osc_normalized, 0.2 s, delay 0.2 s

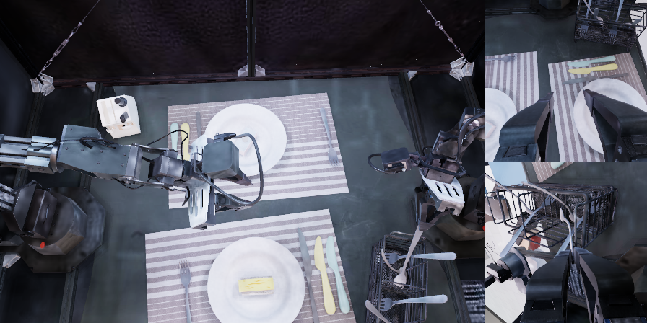R -66 -309 178, -56 18 -81, 79 -19 -58, 1. L -23 26 273, 1 -80 -60, -100 -1 0, 32. Camera -275 29 933, 43 0 -90, -3 -100 -2

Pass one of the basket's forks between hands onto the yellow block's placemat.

[0.014, -0.031, 0.172, 0.014, -0.049, -0.018, 1.00, 0.000, 0.000, 0.000, 0.000, 0.000, 0.000, -0.21]
